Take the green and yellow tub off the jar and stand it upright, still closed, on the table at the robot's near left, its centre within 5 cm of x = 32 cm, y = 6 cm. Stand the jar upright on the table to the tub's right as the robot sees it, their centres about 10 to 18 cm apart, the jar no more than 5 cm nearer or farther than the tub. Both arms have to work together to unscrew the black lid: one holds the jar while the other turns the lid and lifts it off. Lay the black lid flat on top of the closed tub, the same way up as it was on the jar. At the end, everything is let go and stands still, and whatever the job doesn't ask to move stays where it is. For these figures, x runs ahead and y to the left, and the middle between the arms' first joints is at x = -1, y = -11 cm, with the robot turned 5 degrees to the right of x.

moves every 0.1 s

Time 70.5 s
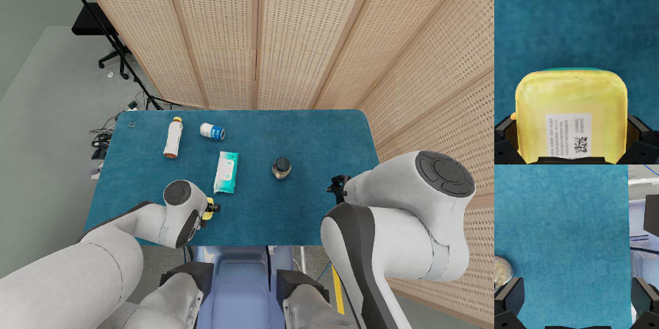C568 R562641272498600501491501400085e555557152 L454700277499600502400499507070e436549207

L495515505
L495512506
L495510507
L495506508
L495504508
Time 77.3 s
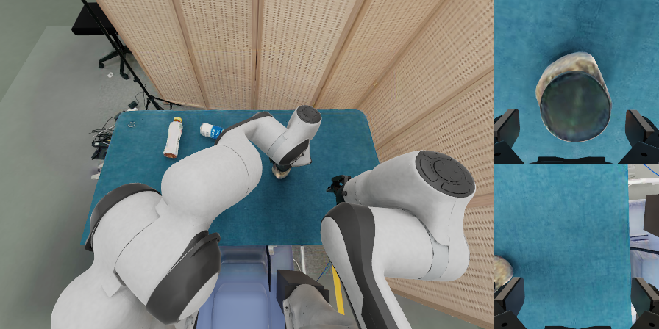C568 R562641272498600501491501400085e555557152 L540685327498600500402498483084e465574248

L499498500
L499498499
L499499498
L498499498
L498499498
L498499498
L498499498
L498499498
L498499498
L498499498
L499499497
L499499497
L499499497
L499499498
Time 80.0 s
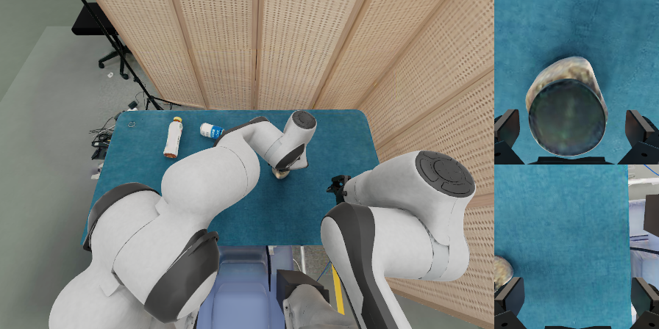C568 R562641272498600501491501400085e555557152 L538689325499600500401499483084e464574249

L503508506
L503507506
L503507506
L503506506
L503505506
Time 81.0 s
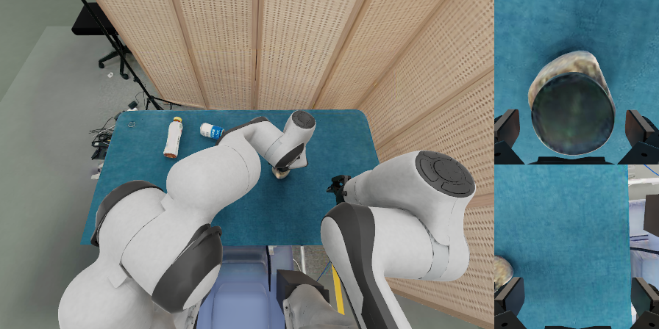C568 R562641272498600501491501400085e555557152 L539691327500600501402500483084e465576250

L499499498
L499499497
L499500497
L499499498
L499499498
hold
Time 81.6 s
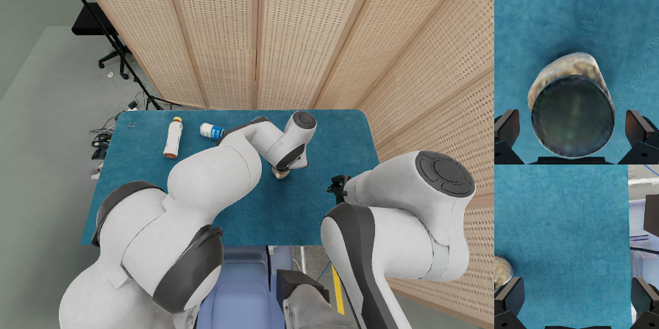C568 R562641272498600501491501400085e555557152 L539691327499600501401499483084e465576250

hold
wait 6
L499498500500500500460
L499498500500500500460
L499499500500500500460
L499499499500500500460
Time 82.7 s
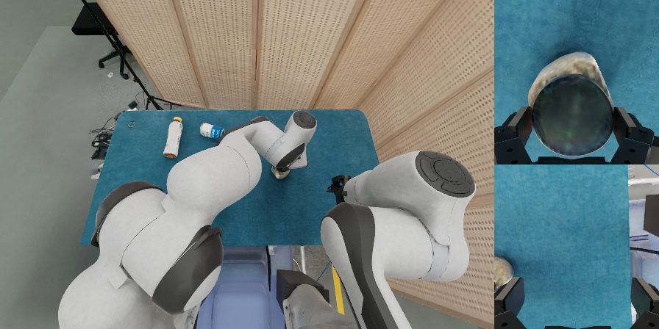C568 R562641272498600501491501400085e555557152 L539691327499600500401499483064e465576250

R498502500500505502500 L500500500500500500460
R497504500500509504500 L500500500500500499460
R493508501498523511500 L500496500500500499460
R489512501497535517500 L500491500
R485519502494543520500 L499480499
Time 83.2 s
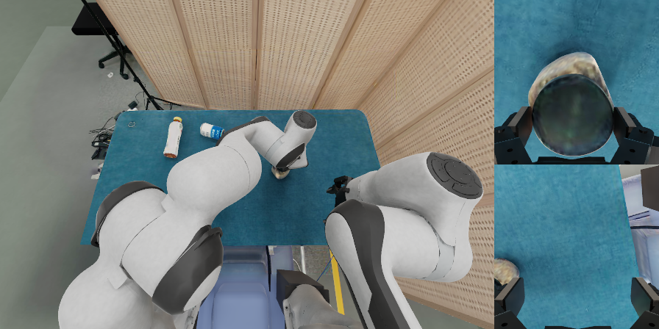C568 R559642272489599501469498405085e555557153 L539691327498600500401499483064e465575250

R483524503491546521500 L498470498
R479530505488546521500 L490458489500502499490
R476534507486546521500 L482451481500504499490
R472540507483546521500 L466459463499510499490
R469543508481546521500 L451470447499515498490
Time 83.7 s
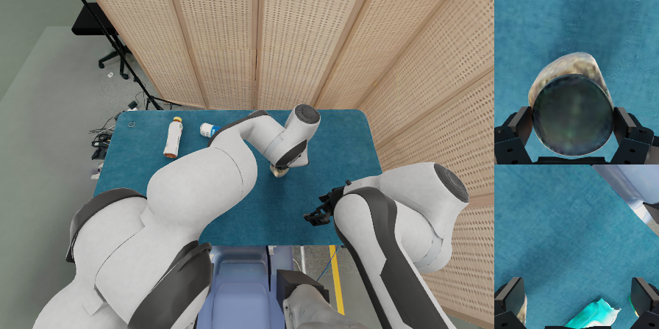C568 R550651273463593500427470439085e554554159 L535680324497600502401497488064e461569243

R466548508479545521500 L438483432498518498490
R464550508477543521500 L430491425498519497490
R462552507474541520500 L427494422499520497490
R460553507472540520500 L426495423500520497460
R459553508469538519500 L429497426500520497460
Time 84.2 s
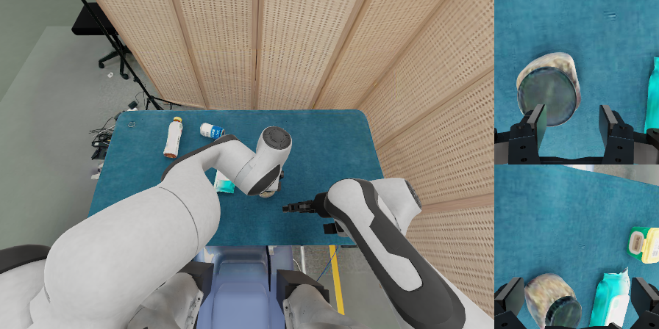C568 R537667274438579501421438496085e556550174 L512676301497600500401497513037e449554224

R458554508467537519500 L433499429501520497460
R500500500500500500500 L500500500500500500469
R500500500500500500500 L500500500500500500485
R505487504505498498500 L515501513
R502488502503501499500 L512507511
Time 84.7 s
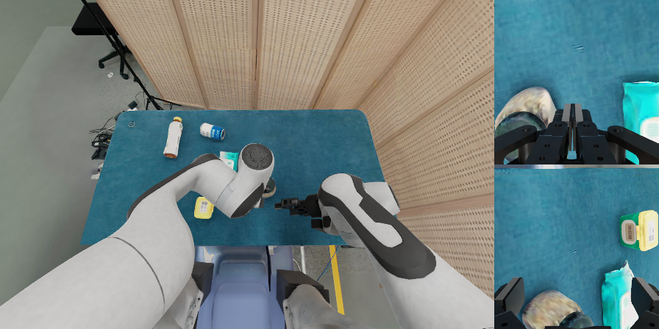C568 R532673274432573500428432514085e558548185 L503674292497600501402497521001e444550210

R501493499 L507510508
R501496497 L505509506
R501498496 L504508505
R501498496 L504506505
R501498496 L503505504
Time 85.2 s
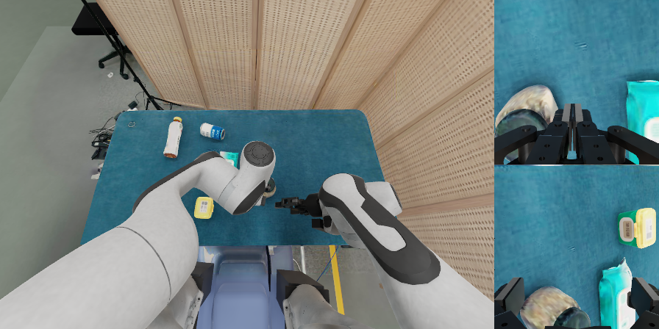C568 R532672275432573501428432514085e558549183 L504675293497600500402497521001e445551213

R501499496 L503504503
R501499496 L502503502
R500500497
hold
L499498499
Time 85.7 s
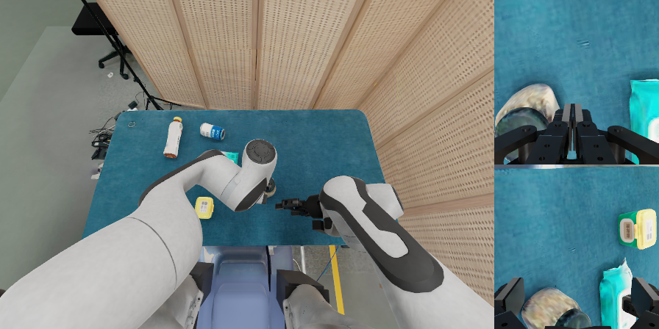C568 R532672274432574501427433514085e557549181 L505677294497600499402497520001e446551215

L498498499
L498498499
L498498499
R500502501496504503500 L501500500500499500540
R501503501493507505500 L503501501500498500540
R502506501482517511500 L509504505500496500540
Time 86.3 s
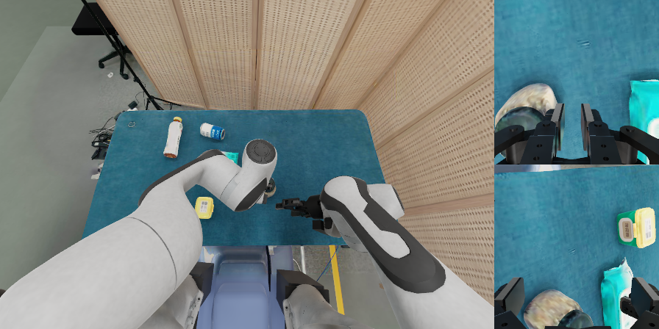C568 R532672273431572501429432520085e558549182 L505676294497600499402497519022e446551216

R503510501473525516500 L515508509500493499540
R505517502465530520500 L524514514500492499540
R507522506461532523500 L532520519499491498540
R509526509459531524500 L538524523499491498531
R511529513457530524500 L542527524499491498519
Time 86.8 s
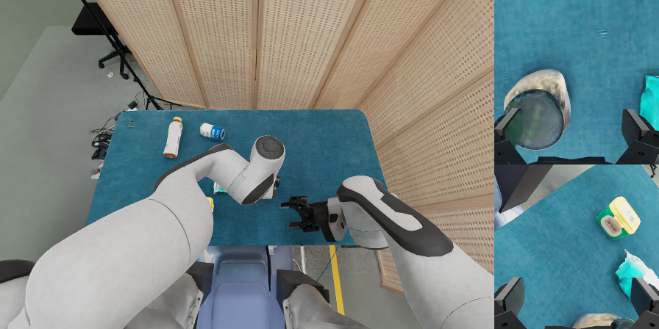C568 R533676268417556498459442570085e561549194 L511679298497600499400497508082e448554223

R511529516455527524500 L539525522499492498506
R511529517454525524500 L536523520499492498500
R510526518457521522500 L527518516500494498500
R509524518460519520500 L520513513501496498500
R507519518470514516500 L513509509
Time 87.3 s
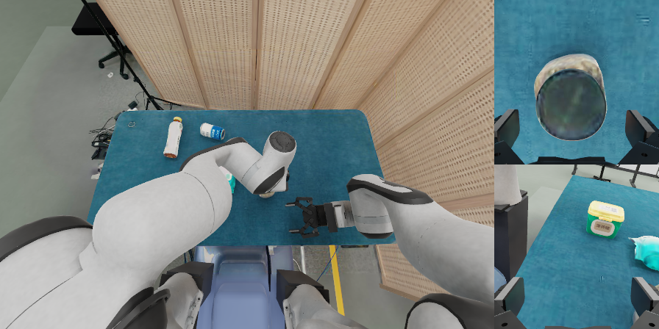C568 R536683267406534496491486599085e568555218 L521685304499600498400499500085e453559233

R506515518478511512500 L508505506
R504509518488508508500 L505504504
R503505518495506506500 L504503503
R502502518499506504500 L504503503
R502502517500505504500 L504504502
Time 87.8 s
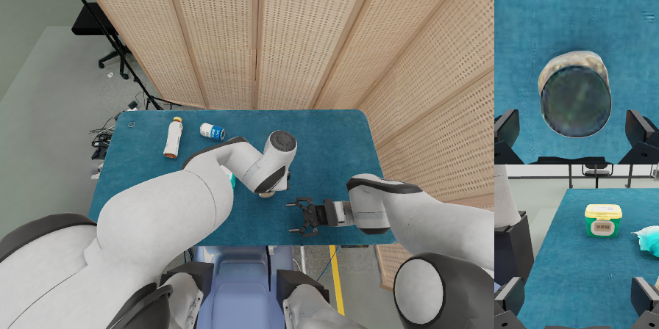C568 R537685267404528495495501600085e571559226 L522686305499600498400499499085e453560234

R502502516501505503500 L504503502
R502502516501505503500 L503503501
R502503513501504503500 L502503500
R501504509501502502500
R500504504
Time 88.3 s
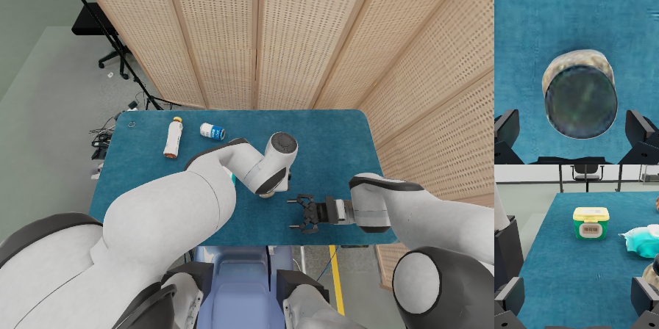C568 R537685271403525500500501600085e572560228 L523687305499600499400499499085e454560234

R499503501
R498501500
hold
R499498499
R500498499
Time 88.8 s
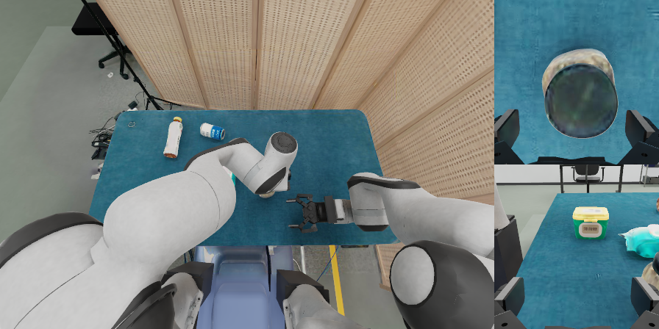C568 R537686271403525499499500600085e572561229 L523687305500600499400500499085e454560235

R500498499
R500498499
R500498499
R500498499
R500498499
R500498499
R500498499
R500498499
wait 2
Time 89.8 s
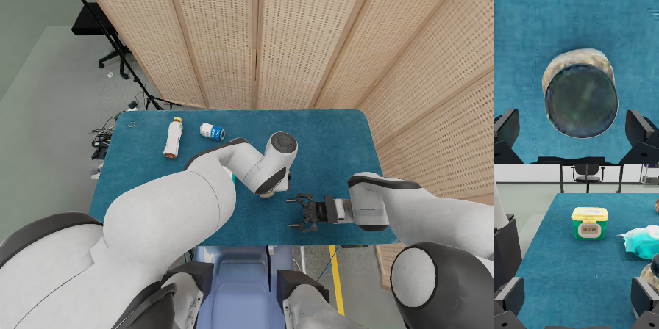C568 R537685272403525499499499600085e572561229 L523687305500600499400500499085e454560235

R500500498
R500501497
R500501498
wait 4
L497500498
L495500496
L493506494
L491511492501501500500
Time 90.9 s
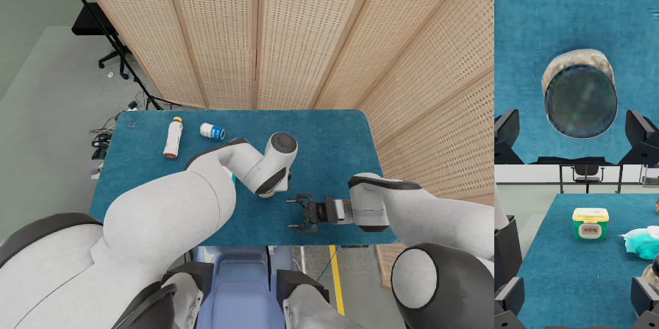C568 R537685271403525500499500600085e572560228 L523687305499600499400499499085e454560235

L491514493
L493514494
L495511496
L496507498
L497504499
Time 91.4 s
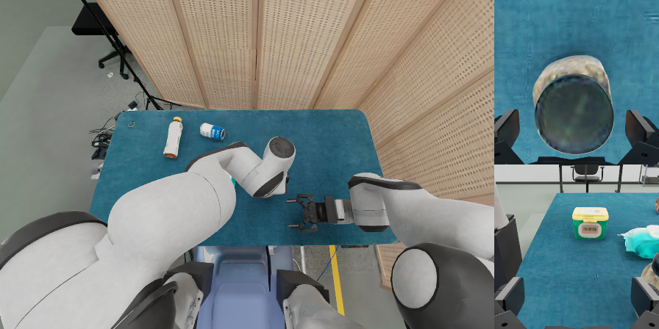C568 R537685271403525500500500600085e572560228 L521690303499600499400499501085e454560235

L497503500
L497503500
L497503500
L496503499
L497502499
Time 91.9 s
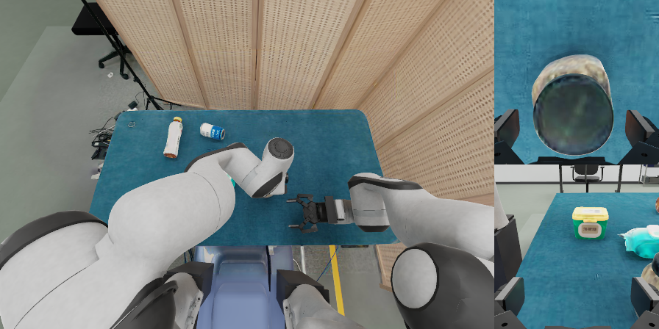C568 R537685271403525500500500600085e572560228 L521691303500600500400500500085e454560235

L498501499
hold
hold
L499498500
L499498500
L499498500
L500498500
L500498500
L500498500
L500498500
L500498500
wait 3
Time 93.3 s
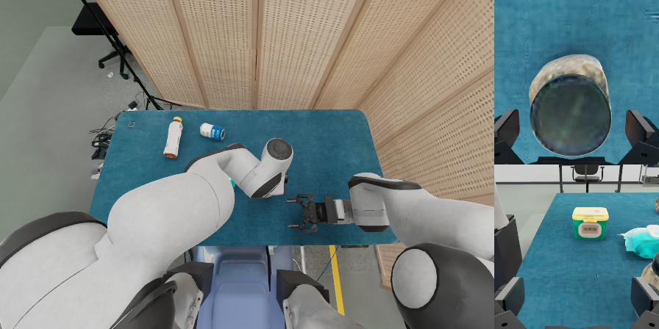C568 R537685271403525500500500600085e572560228 L521691303500600500400500500085e454560235

hold
hold
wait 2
L500500499500500501460
L500500499500500501460
L500500498500500501460
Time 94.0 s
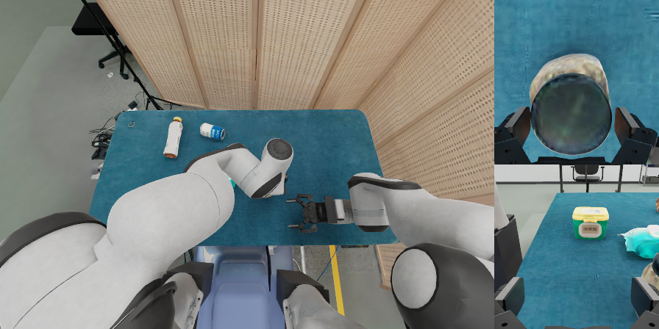C568 R537686271403525500499500600085e572560228 L521691303499600500400499500066e454560235

L500500498500500501460
L500501499500499500460
L500501499500499500460
L499497499500500500460
L499493498
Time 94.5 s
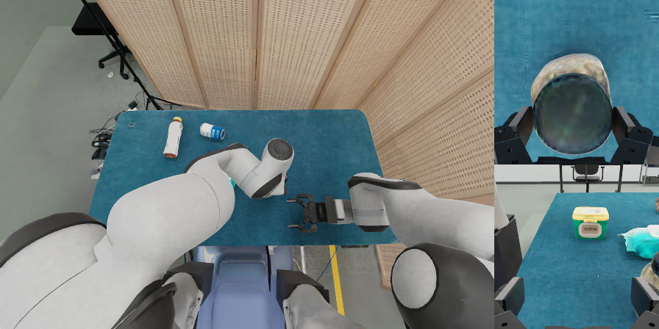C568 R537686271403525500499500600085e572560228 L521691303499600500400499500063e454560234

L492487493
L486481488
L475479479
L465478472500502499490
L454481463500506498490
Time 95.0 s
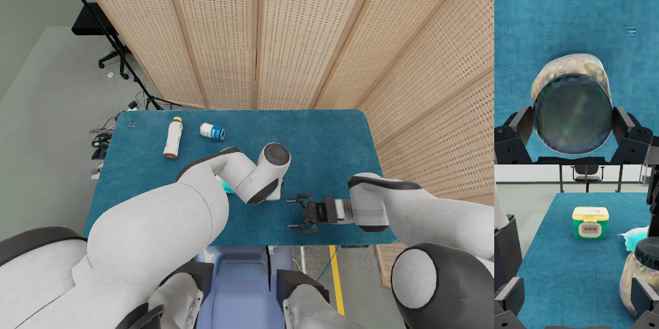C568 R537686271403525500500500600085e572560228 L514688297496600500400496501063e451557228

L447484457500511497490
R496500501 L446487457500513497490
R491500502 L448489458501514496490
R479500504 L455491464502514496490
R468501507 L462493470502515496490
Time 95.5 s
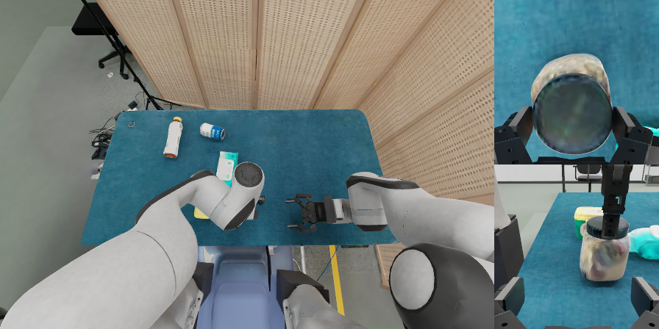C568 R535686271403525498498500600085e571560229 L495687281496600498401496516063e444550212

R451507511500502501500 L470497478502514496490
R438512512 L477500484502513496490
R433522509 L486502492502510496490
R434530507 L493503497502507496490
R445535504500502502500 L499502501501505495490
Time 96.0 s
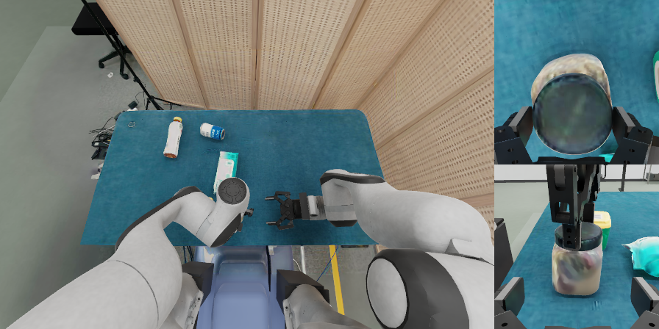C568 R514689274404526498498501600085e564561232 L486690274495600500404496528063e442549204

R456538504501502503500 L501502504501503495490
R470534504501503503500 L503502505501502496490
R480529507501503503500 L503504504501502496490
R488520510502503503500 L503504503500502496490
R493514512502503502500 L503504503500502497490
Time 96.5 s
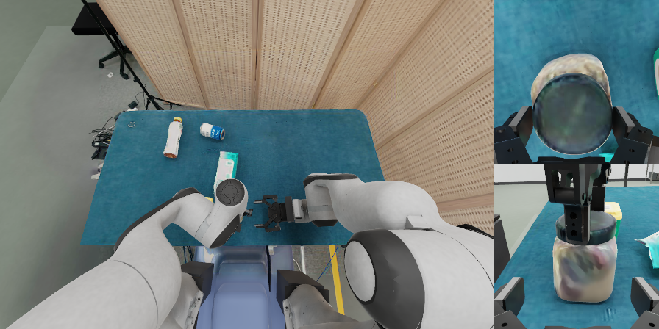C568 R505697272403525497498503600085e561566239 L486690275496600501404496529063e442549204

R494509512503503502500 L503504503500501497490
R495507511503503502500 L503504503500501497490
R494507510503503502500 L503504503500501497490
R494507509502503502500 L503504503500501497490
R495508507502502502500 L502504502500501497490
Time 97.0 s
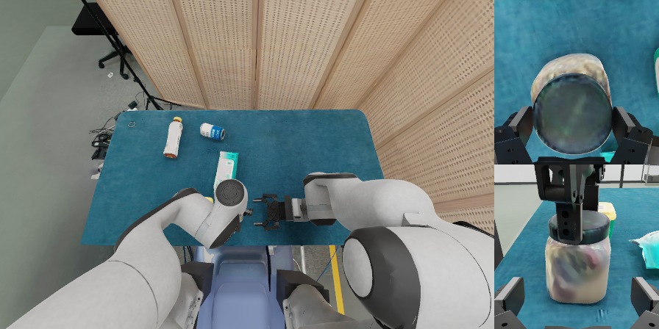C568 R504698274403524499499501600085e561567240 L486691275497600501404497529063e442549204

R497507504 L502504502499501497490
R499505503 L501504501
R501502502 L501504501
R501499501 L501503501
R502496501 L501503501
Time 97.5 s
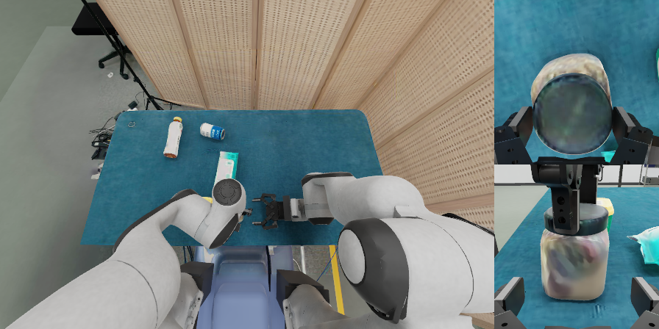C568 R503701275403524500500500600085e561569243 L486691275499600501404499530063e442549204

R501495500 L502503500
R501495499e496497497 L502503500
R500496499 L502503500
R500496499 L502503500
R500497498 L502503500
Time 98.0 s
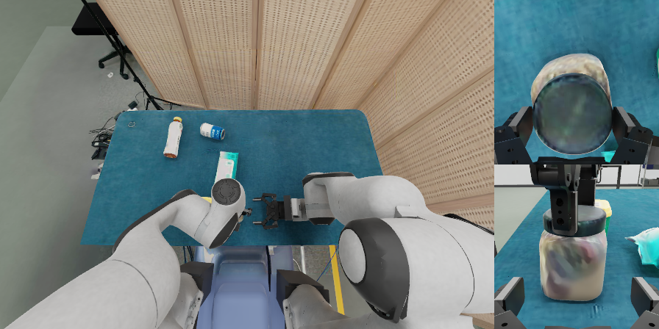C568 R503700275403523500501500600085e561569243 L486691275499600501405499530063e442549204

R499497498 L502503500
R499497498 L502503500
R499498499 L502503500
R500498499 L502503500
R501498499 L502503500
